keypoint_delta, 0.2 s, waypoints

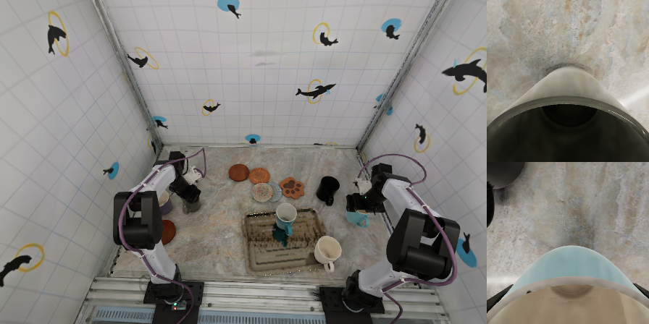R 458 772 414, 2 98 18, 100 -2 -4, 81. L -247 781 489, 10 98 17, 83 1 -56, 80. Camera 864, -1 75 66, 100 1 0

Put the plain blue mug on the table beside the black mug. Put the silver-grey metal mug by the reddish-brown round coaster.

R501511507537495515454498522 L500508502476496527545500483
